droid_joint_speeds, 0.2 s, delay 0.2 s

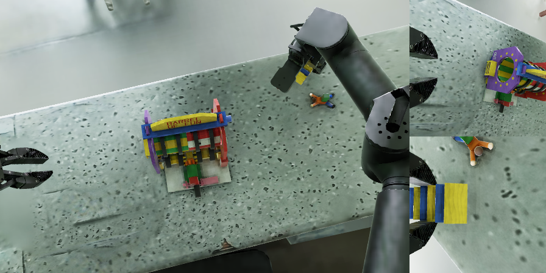R joints -85 -31 104 -37 24 -25 58, 635 -395 46, 22 -28 -93, 74 67 -3, 50. L joints -112 90 -108 -119 43 33 -61, 401 300 212, 14 -56 -82, -97 -24 0, 27. Camera 148 -13 1018, 31 -5 -95, -17 -99 0

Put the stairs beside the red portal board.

[0.01, 0.00, 0.00, 0.01, 0.00, -0.01, 0.00, 0.93, 0.00, 0.00, 0.00, 0.00, 0.00, 0.00, 0.00, 0.73]
